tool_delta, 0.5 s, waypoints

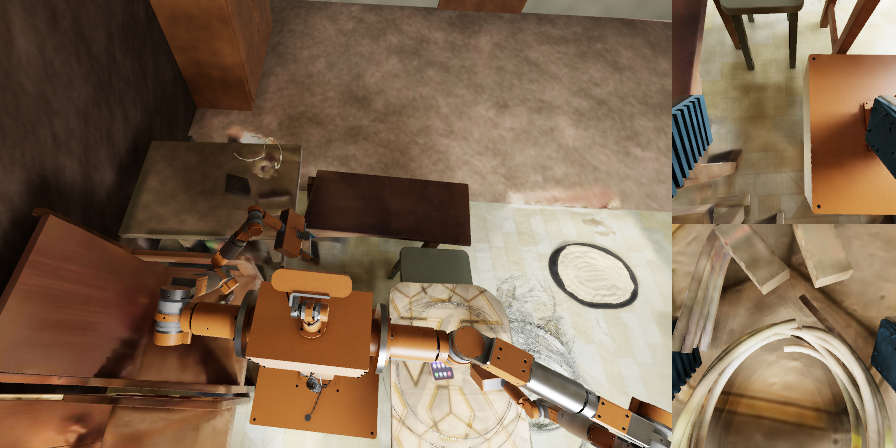R 583 1339 138, -7 81 58, 99 0 12, 80. L -72 1183 524, 59 80 -6, -9 0 -100, 74. Camera 1362, 2 89 46, 100 -2 0

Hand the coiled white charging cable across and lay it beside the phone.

R499500500500500500508 L500500500500500500499
